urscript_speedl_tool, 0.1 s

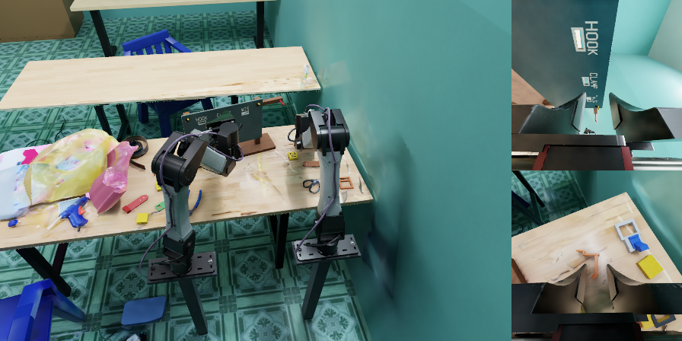R 219 949 1089, 25 49 83, 96 -1 -28, 41. L -110 751 987, -35 0 94, 0 -100 0, 48. Camera 974, 0 72 70, 100 0 0

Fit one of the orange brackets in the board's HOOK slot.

speedl(in_tool([0.004, -0.002, 0.000, 0.00, 0.00, 0.00]), a=5) # right
rq_move(136) # right
speedl(in_tool([0.000, 0.000, 0.000, 0.00, 0.00, 0.00]), a=5) # left
rq_move(116) # left
